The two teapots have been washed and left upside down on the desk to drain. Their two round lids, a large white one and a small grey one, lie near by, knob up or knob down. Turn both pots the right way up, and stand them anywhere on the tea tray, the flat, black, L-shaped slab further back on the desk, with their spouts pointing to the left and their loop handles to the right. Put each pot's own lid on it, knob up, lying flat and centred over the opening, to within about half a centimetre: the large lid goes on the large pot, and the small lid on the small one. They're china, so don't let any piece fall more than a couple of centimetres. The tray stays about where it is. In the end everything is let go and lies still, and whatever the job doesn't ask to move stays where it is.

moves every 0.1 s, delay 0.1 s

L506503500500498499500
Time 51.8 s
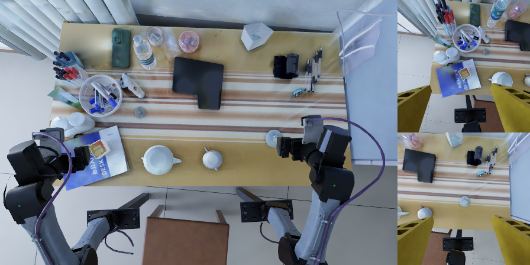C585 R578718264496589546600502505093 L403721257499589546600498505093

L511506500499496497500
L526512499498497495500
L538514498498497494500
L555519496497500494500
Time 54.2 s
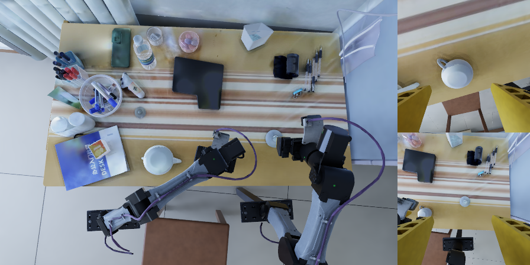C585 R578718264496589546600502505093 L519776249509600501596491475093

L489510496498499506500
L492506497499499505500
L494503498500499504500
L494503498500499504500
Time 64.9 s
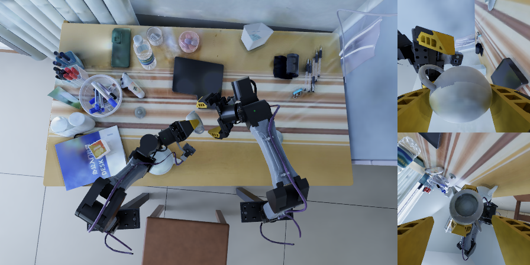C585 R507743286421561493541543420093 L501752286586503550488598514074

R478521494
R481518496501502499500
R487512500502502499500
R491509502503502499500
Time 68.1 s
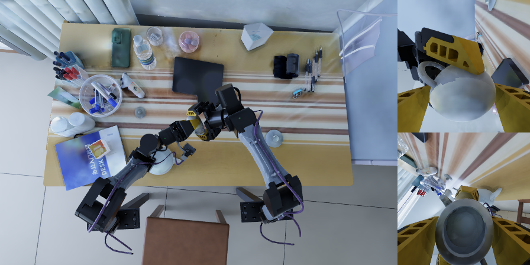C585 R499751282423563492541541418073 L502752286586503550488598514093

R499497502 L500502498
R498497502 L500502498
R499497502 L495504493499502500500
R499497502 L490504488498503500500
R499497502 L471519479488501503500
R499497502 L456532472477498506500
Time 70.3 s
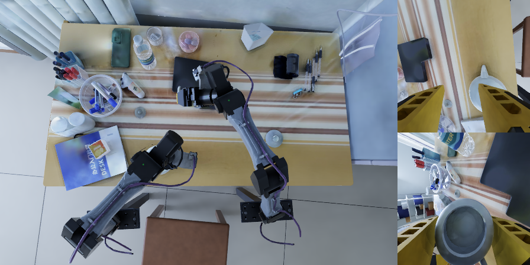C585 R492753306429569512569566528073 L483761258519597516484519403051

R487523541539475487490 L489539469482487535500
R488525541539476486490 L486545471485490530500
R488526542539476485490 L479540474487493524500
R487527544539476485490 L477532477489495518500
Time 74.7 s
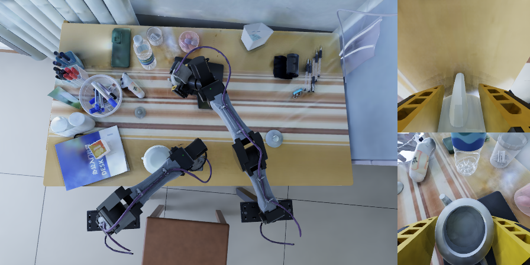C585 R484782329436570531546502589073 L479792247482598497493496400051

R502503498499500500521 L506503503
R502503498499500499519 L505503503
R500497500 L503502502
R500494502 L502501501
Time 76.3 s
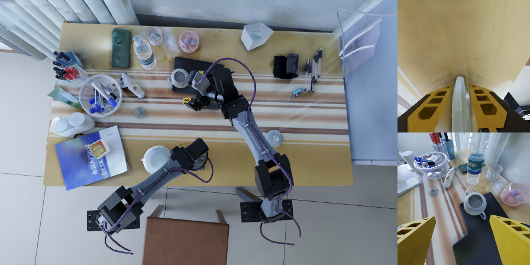C585 R501759309422553533542507590080 L482790248485599496499496400020

R537454441514491526485 L497458510494463492490
R537454439517489525478 L491467510492458493490
R536455437518488524485 L491472508490457494490
R534460439519490520479 L495475506489457493490
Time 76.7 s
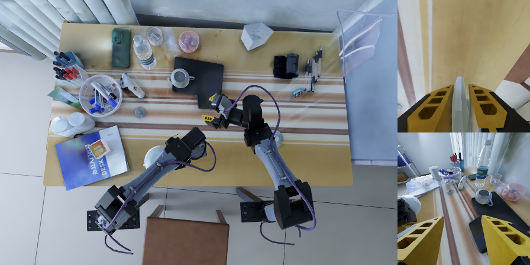C585 R516752289411531533537505593052 L482782253496599489535491407020

R533466442518493517486 L498478507488457493490
R511476455514493513492 L498483507486456493490
R491486467509493511500 L498486507484456493490
R479493483504493507500 L499487507483456493490
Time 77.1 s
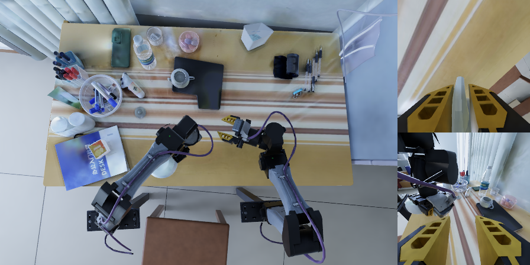C585 R523747275407514533533496594037 L483779258510598483568481429020

R476498490501494505500 L500486508482456492490
R485499497499496503500 L502485508481456492490
R493503501498499502500 L503485508481456492490
R498502503 L504485508480456491490
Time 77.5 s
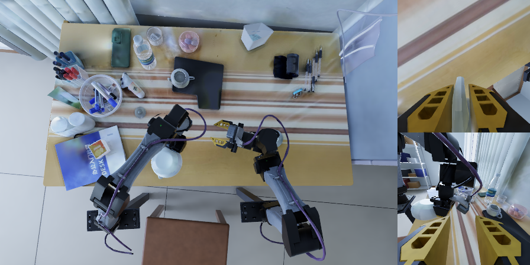C585 R518746272404510527527494596037 L483779263523595478589471466020

R498502502 L505484509479457491490
R498503502497501501500 L507484512478457490490
R498504502497501501500 L509483514478457489490
R499504502497501500500 L509482514477458488490
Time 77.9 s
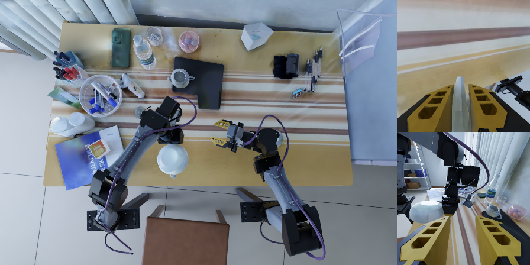C585 R517746273404509527527495596037 L482778267536590475593466509020

R499503501 L510481515477458488490
R500502501 L512480518476459487490
L513479520476459486490
L513478521475460485490
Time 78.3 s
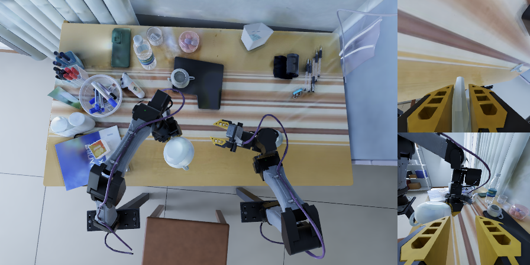C585 R517746273404509527527496596037 L482778272549583474580469551020

L513476521475460485490
L512475522474462484490
L512474522475463484490
L511474521477468484490
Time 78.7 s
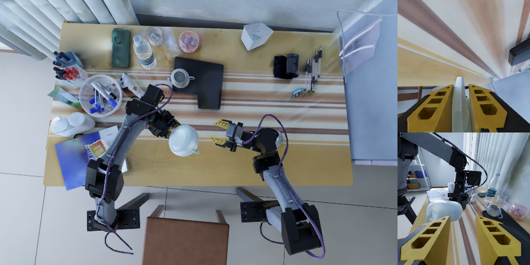C585 R517746273404509528528496596037 L483778278561576477553481583020

L510473520479472484490
L510475515484479485490
L509476513488485485490
L509475510493490486490
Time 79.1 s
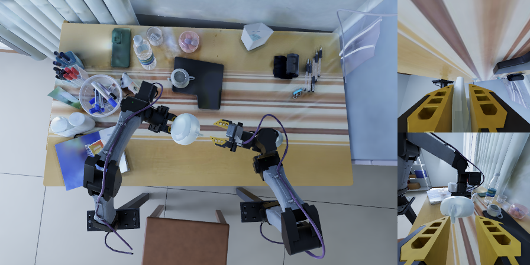C585 R517746273404510528528496596037 L483777282569570481532495595020

L509476508496494487490
L509477507499497488490
L509477506500498488490
L509477507501498488490
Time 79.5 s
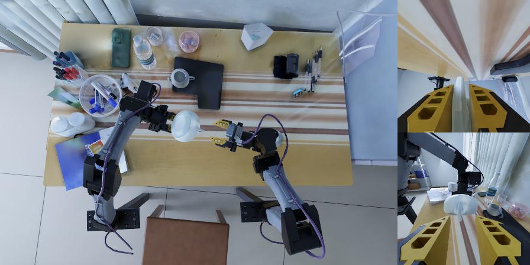C585 R517746273404510528528497596037 L483777283570569481528498596020

L509477507501498488490
L508478506501499488490
L507480505501499490490
L506484502501500492490
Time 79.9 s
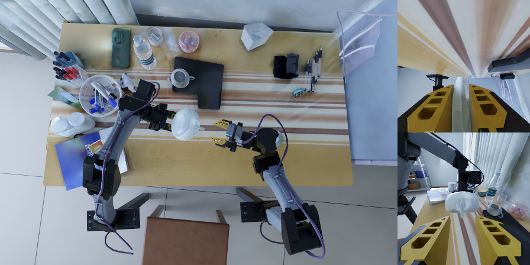C585 R517746273404510528528497596037 L484774285574565483526496596020

L505489500501501495490
L503492499501501497490
L502494499
L501496499
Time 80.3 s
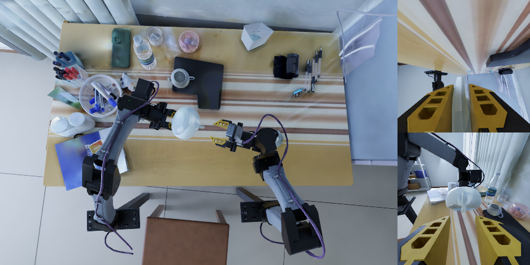C585 R517746273404510528528497596037 L485772285577561482526495597020

L500497499
L500497499
L500497499
L500498499
L500498499
L500498499
L500498499
L500498499
L499498499
L499498500
hold
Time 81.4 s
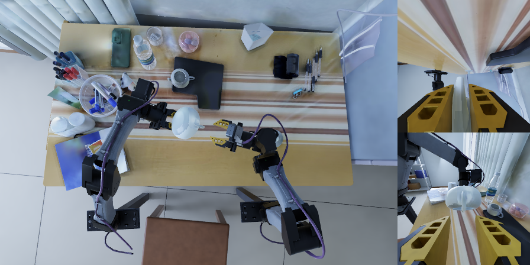C585 R517746273404510528528497596037 L485771285577561483526495596020

hold
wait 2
R494499504
R488499508501502501500
R479499511
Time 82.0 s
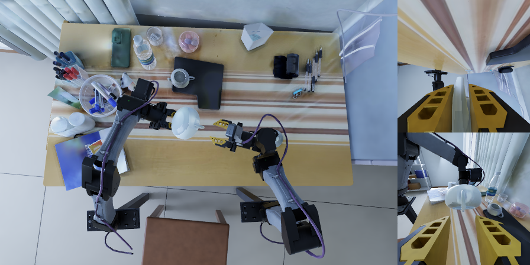C585 R516748273404511527527498596037 L485771285577561483526494596020

R473496512502501501500
R476491512503501502500
R481489511503501502500
R490489508503502503500
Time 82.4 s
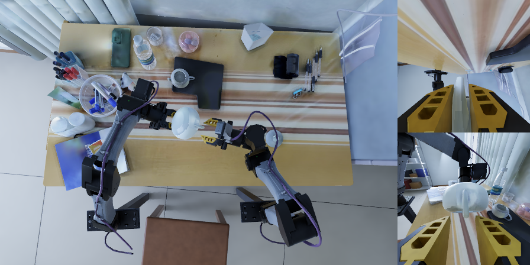C585 R508750275404513526526498597037 L485771285577561483526494596020

R495489507503502503500
R498489505503501503500
R499490504503501502500
R499490504502501502500
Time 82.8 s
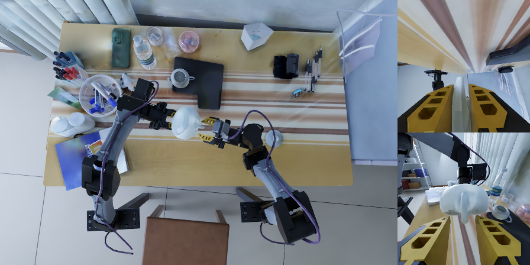C585 R507750275404512526526498596037 L485771285577561483526494596020

R499490504502501502500
R499490503502500502500
R499492502
R499496501
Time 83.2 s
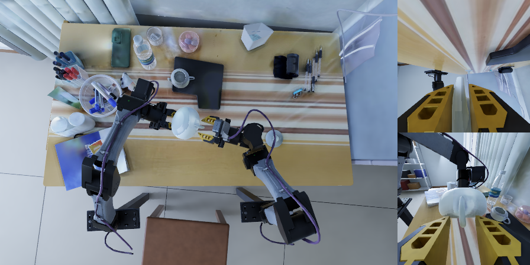C585 R507748276404511527527497596037 L485771285577561483526494596020

hold
hold
hold
hold
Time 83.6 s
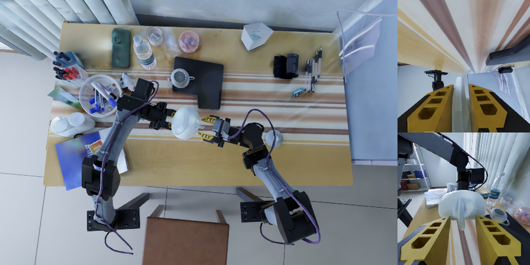C585 R507747277404510527527497596037 L485771285577561483526494596020

R500501499500500500463
R500501499500500500463
R500501500500500500486
R501501501500501500492
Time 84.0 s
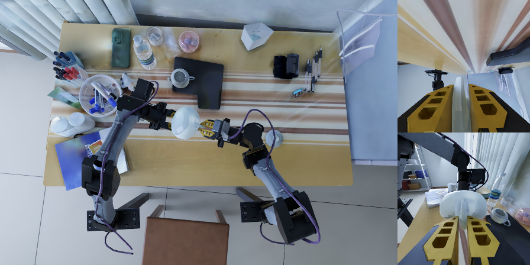C585 R507747276404510526526497596009 L484771284577561482526496597020

R501501501500501500492
R501501501500501500492
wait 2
L501500501501500500532
L501500501501500500532
L500501501501500500525
R500495498 L499503501
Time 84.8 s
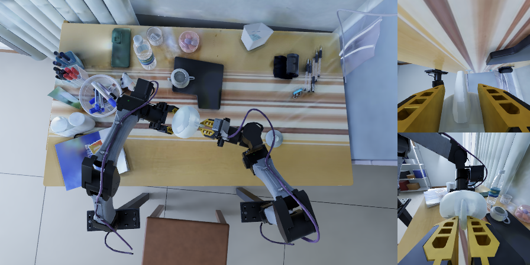C585 R507749277405511528528498596009 L485770285577561483526495596050

R500494497 L499503500
R500494497 L500502500
R500494497 L491498495498501501500
R500494497 L483494490496503502500
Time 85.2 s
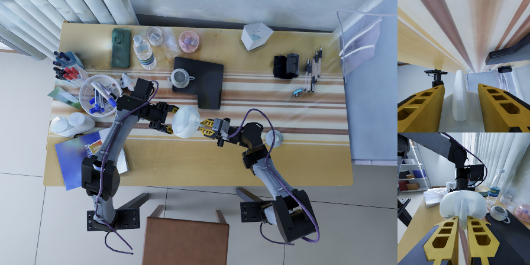C585 R507749277405512528528499596009 L485770285577561483526493596050

R500494498 L471485498502505503500
R500494498 L458477509508506504500
R501498499495500501492 L453479515520511507500
R503504500487501500492 L452488513528516511500
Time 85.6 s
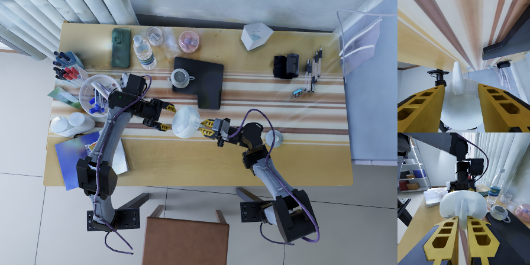C585 R507749277405512528528499596009 L476761290578562488530480593050

R505507503477502500492 L458501506531521516500
R507508505470504500492 L464505505534523519500
R509503510465506500492 L466508507536524521491
R510496515463508501492 L466510510537524522491
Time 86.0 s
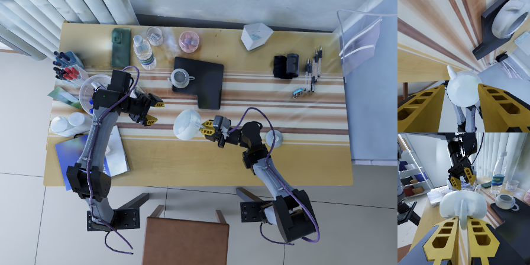C585 R508755277406521527532525591009 L467758292569572497551454573047

R510490517462509502492 L466515513537524524494
R511491515461510502492 L467519517538524525500
R512494513460510502492 L468520519538524526500
R512496512458511502492 L468519521538524527500
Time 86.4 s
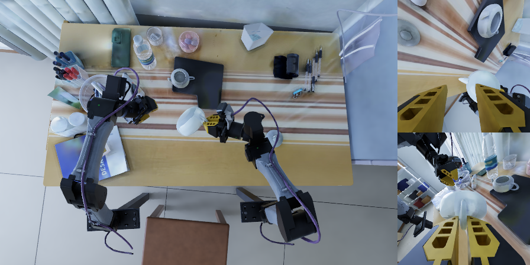C585 R511753282409530528540555573009 L460760292557582510573444539041

R512497512457512502492 L469516525539523529500
R511499511457512502492 L470515526540522531500
R511503511456512502492 L471514527540521532500
R511509510454512502492 L471513529540520534500
